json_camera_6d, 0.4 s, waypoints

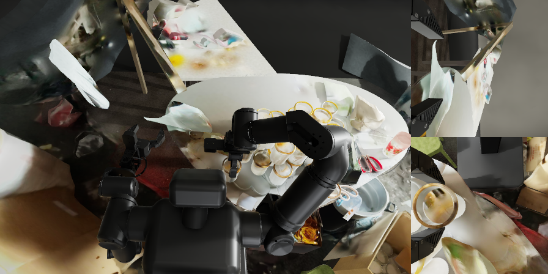R 115 131 1097, -1 55 84, 5 -84 55, 83. L -252 -52 1145, 17 -66 73, 98 15 -9, 108. Camera 1103, 1 -53 -85
{"right": {"position": [0.115, 0.131, 1.097], "rotation": [-0.999, -0.043, 0.021, 0.048, -0.837, 0.545], "gripper": 0.083}, "left": {"position": [-0.252, -0.052, 1.145], "rotation": [0.050, -0.735, -0.676, 0.985, 0.148, -0.089], "gripper": 0.108}}

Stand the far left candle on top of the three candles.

{"right": {"position": [0.194, 0.102, 0.982], "rotation": [-0.877, -0.412, 0.248, 0.481, -0.740, 0.471], "gripper": 0.068}, "left": {"position": [-0.252, -0.052, 1.145], "rotation": [0.050, -0.735, -0.676, 0.985, 0.148, -0.089], "gripper": 0.108}}
